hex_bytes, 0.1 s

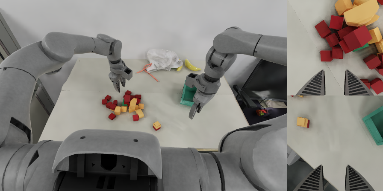R 277 660 487, 0 100 0, 74 0 67, 51. L -123 751 748, 4 99 14, -52 14 -85, 45. Camera 821, 2 74 67, 100 -3 0

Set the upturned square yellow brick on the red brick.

80080080080080080091C7FD80D847800800800A0F
